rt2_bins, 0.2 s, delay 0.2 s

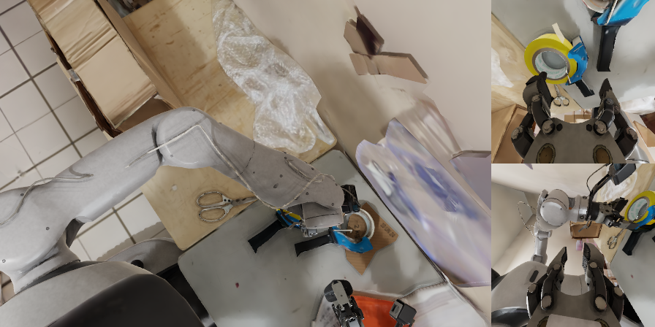R 380 -131 284, 24 97 0, 13 -4 -99, 29. L 441 24 102, 0 -1 -100, -44 -90 1, 91. Camera 255 21 1208, 12 18 -98, 82 -57 0

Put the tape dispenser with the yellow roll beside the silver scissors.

0 128 128 128 128 128 128 191 129 128 120 128 128 128 64
